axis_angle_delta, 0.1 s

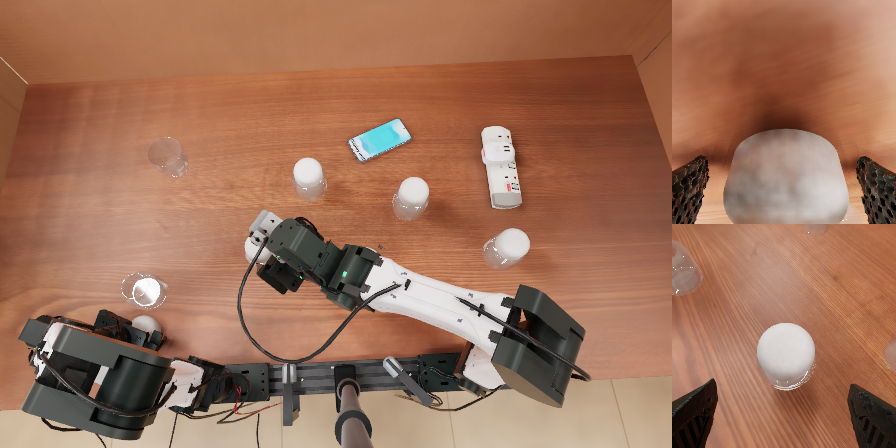R 230 117 164, 41 57 -71, 81 -58 0, 78. L 110 415 14, 24 -11 -96, 41 91 -1, 84. Camera 4 4 930, 33 0 -94, -5 -100 -1

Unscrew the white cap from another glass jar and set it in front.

right position: -0.1 -0.2 0.9; rotation: 0.70 -0.34 0.63 0.6; gripper: 7.7
left position: -0.2 1.0 3.6; rotation: 0.85 -0.20 -0.48 2.9; gripper: 8.5
